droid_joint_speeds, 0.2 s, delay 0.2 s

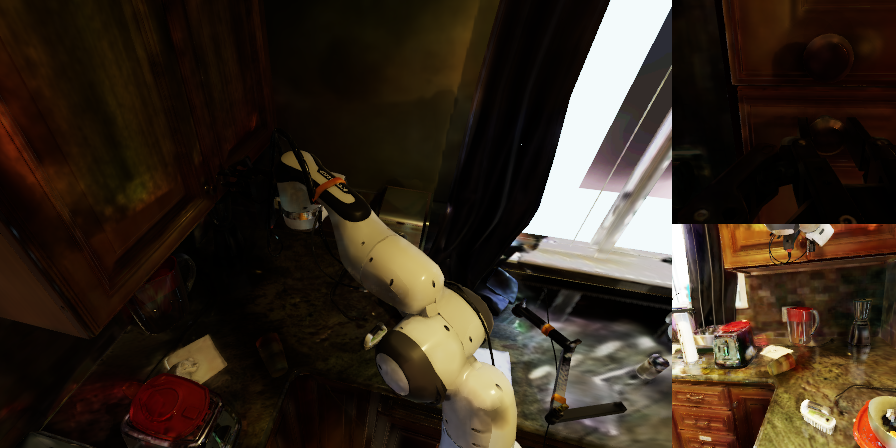R joints 7 13 5 -81 86 147 -1, 792 222 584, 71 70 -9, 7 6 100, 31. Camera -63 316 1062, 70 -35 -62, -45 -89 0

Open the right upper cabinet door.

[-0.23, -0.32, -0.08, -0.40, 0.13, -0.41, -0.16, 1.00]
